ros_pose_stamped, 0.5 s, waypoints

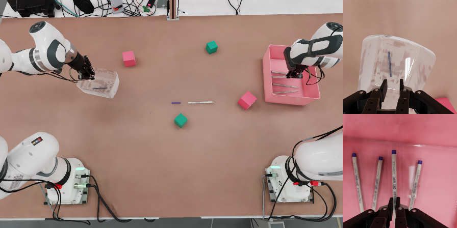R 508 -632 48, -2 1 -100, 100 1 -2, 9. L 486 441 110, 0 -21 -98, 100 2 0, 27. Camera -93 21 1040, 36 0 -93, -1 -100 -1
right_pose: {position: {x: 0.5080, y: -0.6316, z: 0.0480}, orientation: {x: -0.705, y: -0.709, z: 0.004, w: 0.013}}
right_gripper: {position: 0.0091}
left_pose: {position: {x: 0.4862, y: 0.4411, z: 0.1097}, orientation: {x: 0.695, y: 0.711, z: -0.075, w: 0.075}}
left_gripper: {position: 0.0267}

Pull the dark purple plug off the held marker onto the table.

right_pose: {position: {x: 0.4949, y: -0.5709, z: 0.1561}, orientation: {x: -0.708, y: -0.707, z: 0.007, w: 0.008}}
right_gripper: {position: 0.0000}
left_pose: {position: {x: 0.4790, y: 0.4016, z: 0.1106}, orientation: {x: 0.696, y: 0.711, z: -0.075, w: 0.074}}
left_gripper: {position: 0.0262}
